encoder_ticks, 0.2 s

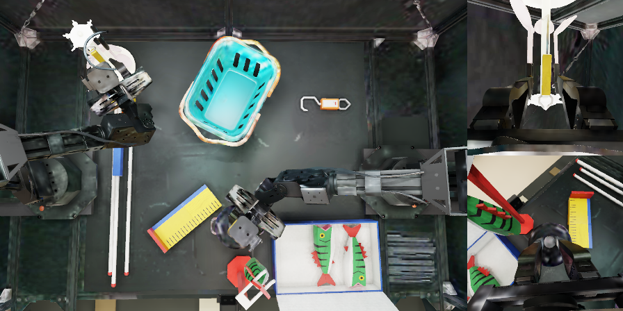R joints 1 11 25 57 38 -91, -114 -21 117, -54 44 -72, 65 76 -2, 25. L joints 20 8 41 69 85 -139, 278 304 157, 79 54 -31, -57 82 -1, 29. Camera -1 3 888, 9 -1 -100, 0 -100 1
2059,2167,2338,2701,2483,1018,25,2274,2140,2514,2832,3014,461,29

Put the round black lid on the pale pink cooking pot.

2063,2170,2336,2703,2483,1014,8,2274,2140,2514,2832,3014,461,30
